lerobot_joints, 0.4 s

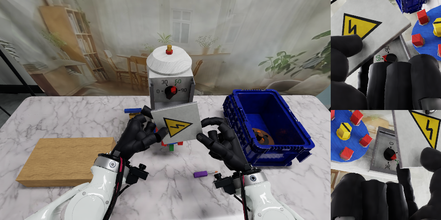R joints -101 -53 63 -108 11 -17 -25, 423 -103 267, 23 86 45, -96 15 22, 25, tips -15 -140 196, -4 -167 190, -30 -138 95, -13 -136 83, 2 -128 80. L joints 82 -54 -41 -112 -8 4 35, 426 -10 291, 13 -96 24, 98 9 -19, 5, tips -22 160 178, -15 160 173, -29 139 86, -18 136 76, 1 130 70. Camera 166 -11 624, 68 0 -73, 0 -100 0
{"right_j1.pos": -101.0, "right_j2.pos": -53.1, "right_j3.pos": 62.7, "right_j4.pos": -107.7, "right_j5.pos": 10.6, "right_j6.pos": -16.5, "right_j7.pos": -24.8, "right_grip.pos": 28, "right_thumb_x.pos": -15.4, "right_thumb_y.pos": -140.0, "right_thumb_z.pos": 196.3, "right_index_x.pos": -4.3, "right_index_y.pos": -166.6, "right_index_z.pos": 189.8, "right_middle_x.pos": -29.7, "right_middle_y.pos": -137.6, "right_middle_z.pos": 94.6, "right_ring_x.pos": -13.3, "right_ring_y.pos": -136.4, "right_ring_z.pos": 82.5, "right_little_x.pos": 1.9, "right_little_y.pos": -128.3, "right_little_z.pos": 80.2, "left_j1.pos": 82.5, "left_j2.pos": -54.3, "left_j3.pos": -41.0, "left_j4.pos": -112.3, "left_j5.pos": -7.6, "left_j6.pos": 4.0, "left_j7.pos": 35.2, "left_grip.pos": 5, "left_thumb_x.pos": -22.3, "left_thumb_y.pos": 160.3, "left_thumb_z.pos": 178.3, "left_index_x.pos": -15.0, "left_index_y.pos": 160.4, "left_index_z.pos": 172.7, "left_middle_x.pos": -29.0, "left_middle_y.pos": 139.1, "left_middle_z.pos": 85.7, "left_ring_x.pos": -17.9, "left_ring_y.pos": 136.1, "left_ring_z.pos": 75.8, "left_little_x.pos": 1.1, "left_little_y.pos": 130.4, "left_little_z.pos": 69.7}

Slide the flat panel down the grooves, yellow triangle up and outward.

{"right_j1.pos": -100.1, "right_j2.pos": -54.5, "right_j3.pos": 61.7, "right_j4.pos": -109.2, "right_j5.pos": 9.4, "right_j6.pos": -13.9, "right_j7.pos": -25.5, "right_grip.pos": 0, "right_thumb_x.pos": -5.9, "right_thumb_y.pos": -151.3, "right_thumb_z.pos": 189.5, "right_index_x.pos": 1.2, "right_index_y.pos": -153.4, "right_index_z.pos": 180.0, "right_middle_x.pos": -29.8, "right_middle_y.pos": -137.6, "right_middle_z.pos": 94.6, "right_ring_x.pos": -13.3, "right_ring_y.pos": -136.5, "right_ring_z.pos": 82.5, "right_little_x.pos": 1.8, "right_little_y.pos": -128.5, "right_little_z.pos": 80.1, "left_j1.pos": 82.5, "left_j2.pos": -54.3, "left_j3.pos": -41.0, "left_j4.pos": -112.3, "left_j5.pos": -7.6, "left_j6.pos": 4.0, "left_j7.pos": 35.2, "left_grip.pos": 0, "left_thumb_x.pos": -22.8, "left_thumb_y.pos": 161.0, "left_thumb_z.pos": 178.1, "left_index_x.pos": -15.1, "left_index_y.pos": 160.4, "left_index_z.pos": 172.7, "left_middle_x.pos": -29.0, "left_middle_y.pos": 139.1, "left_middle_z.pos": 85.6, "left_ring_x.pos": -18.0, "left_ring_y.pos": 136.1, "left_ring_z.pos": 75.8, "left_little_x.pos": 1.0, "left_little_y.pos": 130.5, "left_little_z.pos": 69.6}
